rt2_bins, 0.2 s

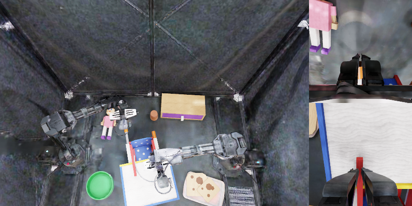R -74 -37 184, -6 -2 -100, -23 97 -1, 2. L 177 159 116, -26 -5 -97, 21 -98 0, 2. Camera -231 -23 1260, 43 1 -90, 2 -100 0

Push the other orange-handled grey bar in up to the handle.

0 128 129 128 128 128 128 246 124 127 128 128 128 128 247
